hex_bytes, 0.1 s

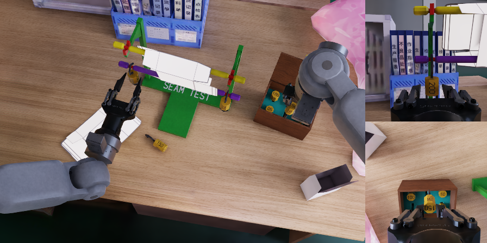R 293 991 458, 4 98 21, -91 -5 41, 23. L -139 996 547, 31 0 95, 95 0 -31, 44. Camera 1163, 0 92 39, 100 0 0

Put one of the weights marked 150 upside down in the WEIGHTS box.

7AE7F98038378017E6E07800800800800800800910
